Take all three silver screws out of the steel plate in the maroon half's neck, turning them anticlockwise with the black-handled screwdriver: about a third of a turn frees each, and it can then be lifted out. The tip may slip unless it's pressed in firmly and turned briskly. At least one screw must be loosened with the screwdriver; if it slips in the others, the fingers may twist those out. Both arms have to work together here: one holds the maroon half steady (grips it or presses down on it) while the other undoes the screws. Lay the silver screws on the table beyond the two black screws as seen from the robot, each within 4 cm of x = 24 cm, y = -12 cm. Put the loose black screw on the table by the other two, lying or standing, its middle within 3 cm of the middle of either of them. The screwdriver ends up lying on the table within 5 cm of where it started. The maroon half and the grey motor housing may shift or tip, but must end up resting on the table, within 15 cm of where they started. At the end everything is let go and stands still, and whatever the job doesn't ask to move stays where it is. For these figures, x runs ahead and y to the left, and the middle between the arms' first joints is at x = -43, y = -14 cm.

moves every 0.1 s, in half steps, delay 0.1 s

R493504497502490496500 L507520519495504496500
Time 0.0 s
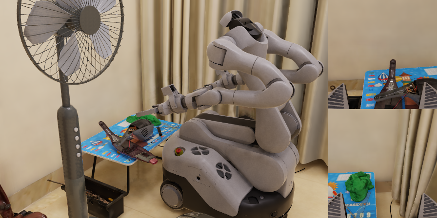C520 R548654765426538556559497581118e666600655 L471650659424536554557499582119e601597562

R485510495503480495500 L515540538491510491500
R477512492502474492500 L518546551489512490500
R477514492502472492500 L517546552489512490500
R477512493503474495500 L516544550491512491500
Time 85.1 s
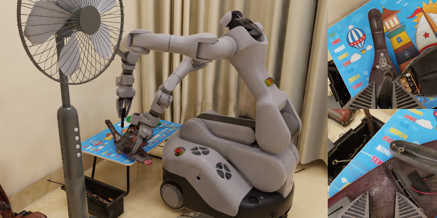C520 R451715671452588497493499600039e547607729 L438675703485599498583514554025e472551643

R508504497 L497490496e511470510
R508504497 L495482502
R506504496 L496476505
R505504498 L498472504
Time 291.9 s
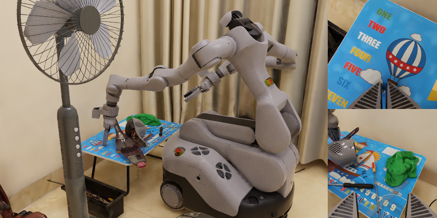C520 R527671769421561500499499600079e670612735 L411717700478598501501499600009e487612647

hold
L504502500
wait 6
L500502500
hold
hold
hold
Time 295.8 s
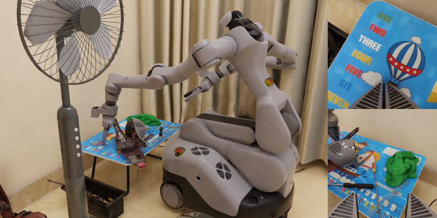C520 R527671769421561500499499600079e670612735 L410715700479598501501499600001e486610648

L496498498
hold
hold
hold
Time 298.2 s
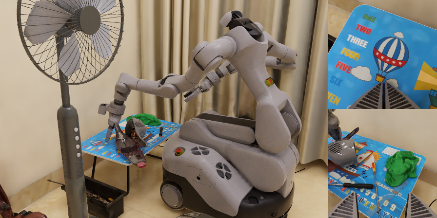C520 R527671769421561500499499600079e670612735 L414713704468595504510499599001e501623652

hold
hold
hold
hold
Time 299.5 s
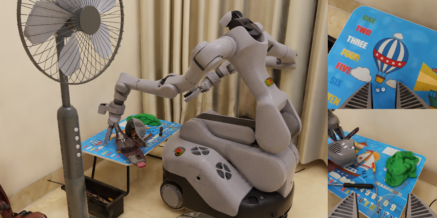C520 R527671769421561500499499600079e670612735 L414713704468595504510499599039e501623652

hold
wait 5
L500500500498510499470
L499498502499520497470
L498496499497530496485
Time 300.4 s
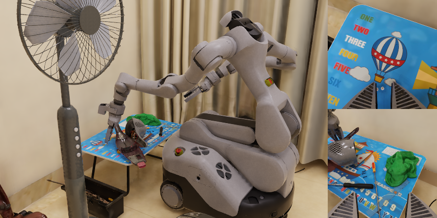C520 R527671769421561500499499600079e670612735 L414713705469595506515499599014e499622650

L496496494495536496505
L495498491495538496500
L493500488495538497500
L485506466492536498500
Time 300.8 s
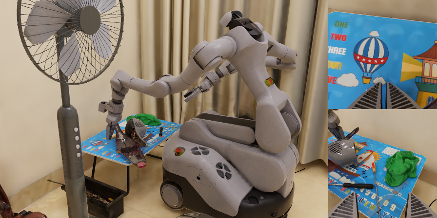C520 R527671769421561500499499600079e670612735 L416712710476596514544498590007e488614643

L480506462493534497500
L480500477495534497500
L478498485495536497500
L478494490498530499500
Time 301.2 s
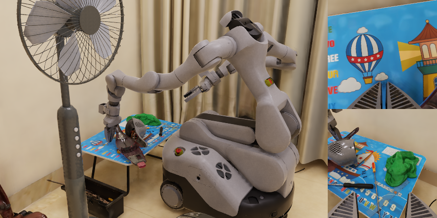C520 R527671769421561500499499600079e670612735 L417715706483597516564499577007e478603639

L474488494499524502500e484444519
L482494496499514502500e493468514
L483490499
L493496501
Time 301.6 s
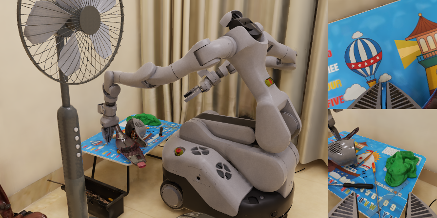C520 R527671769421561500499499600079e670612735 L415714705486598517574499567007e475593642

hold
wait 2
L498504499
L498506499
L498508499
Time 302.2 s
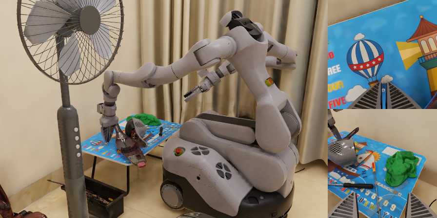C520 R527671769421561500499499600079e670612735 L414714705486597517574499567007e475593642

L498508499
L497508501
L499506502
L499504502
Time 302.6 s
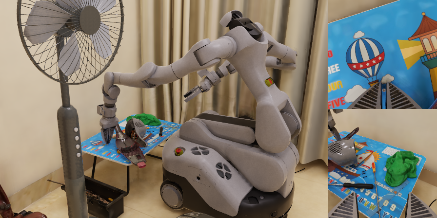C520 R527671769421561500499499600079e670612735 L414716705486597517574499567007e475593643

L497504501
L498504499
hold
L499502502e498490508
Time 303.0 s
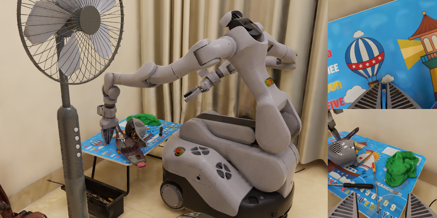C520 R527671769421561500499499600079e670612735 L414717705486597517574499567007e475592644

Le500488509
L500500500
L500500500
L505502503
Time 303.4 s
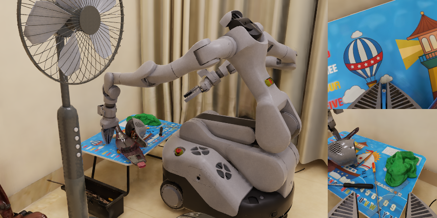C520 R527671769421561500499499600079e670612735 L414716705485597517574499567007e475591644

L509504500
L502502496
L502502496e501494512
Le503494512
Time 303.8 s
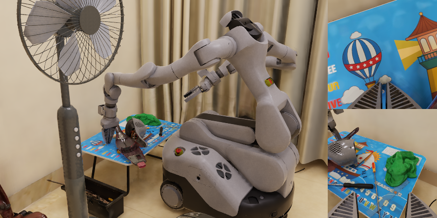C520 R527671769421561500499499600079e670612735 L415717706485597517574500567007e475593643

Le504498511
Le504500511
Le504500511
Le504500511
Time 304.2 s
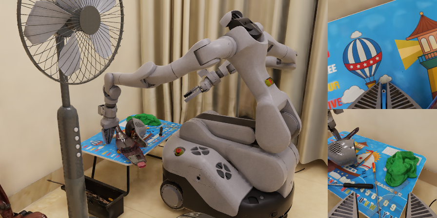C520 R527671769421561500499499600079e670612735 L415717705485597517574499567007e475592643

Le504500511
Le504502511
L498500499e502486519
L496500498e503482521
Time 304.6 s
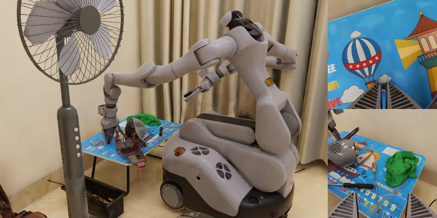C520 R527671769421561500499499600079e670612735 L415717705485597517574499567007e475591643

L494498499e503490517
Le505500513
L498502499e506502511
Le506502511
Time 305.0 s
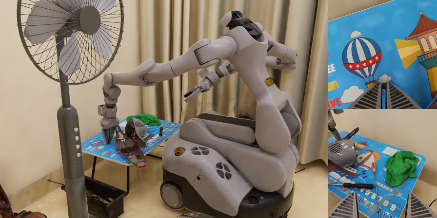C520 R527671769421561500499499600079e670612735 L415717706486597517574499567006e474589645

Le506502511
Le506504511
Le507506510
Le507506510
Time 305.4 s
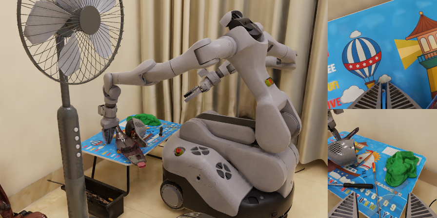C520 R527671769421561500499499600079e670612735 L415717706486597517574499567006e474588645

Le507506510
Le507506510
Le507506510
Le507506510
Le507506510
Le507506510
Le507506510
Le507506510
Le507506510
L498502499500502500494e506490520
L498504499500502500494e507490523
L496500500
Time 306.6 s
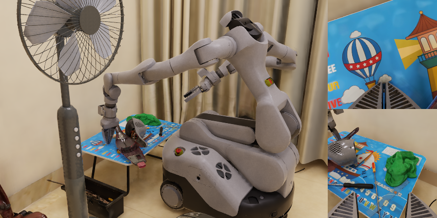C520 R527671769421561500499499600079e670612735 L415716705486597517575500566000e474587646

L500500500
L500500500
hold
hold
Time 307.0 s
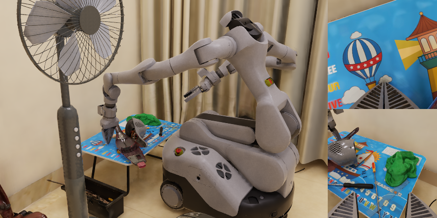C520 R527671769421561500499499600079e670612735 L415717705486597517575499566000e474586646

hold
L502498501
L502496501
L500494500500500500514
L500492500500500500510
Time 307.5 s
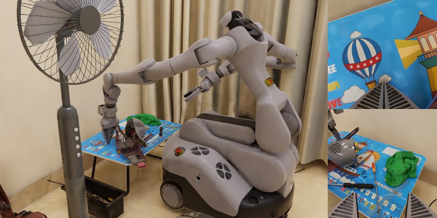C520 R527671769421561500499499600079e670612735 L415716705486598517575499566001e474586646

L500490500500500500508
L500488500
L499492502
hold
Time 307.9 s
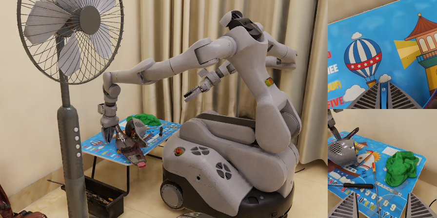C520 R527671769421561500499499600079e670612735 L415714705486598517575499567010e473586644

hold
hold
hold
hold
